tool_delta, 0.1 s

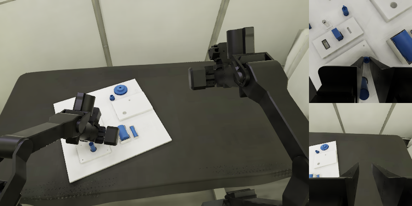R 178 436 499, -11 65 75, 99 0 15, 24. L -212 670 433, 6 90 44, 99 0 -15, 10. Camera 707, 0 75 66, 100 0 0

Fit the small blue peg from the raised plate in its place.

R500500500500500500499 L500500501500499500511
